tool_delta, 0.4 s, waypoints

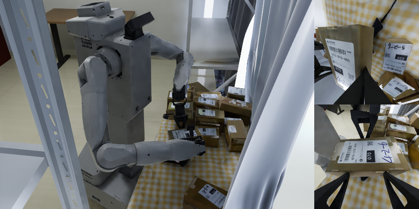R 172 1009 1100, -14 57 81, 98 0 17, 80. L 146 1014 1219, 9 89 -44, -15 45 88, 0. Base. Camera 1225, 0 56 83, 100 0 0

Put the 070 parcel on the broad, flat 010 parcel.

R458498422486500510501 L484418532503510514500
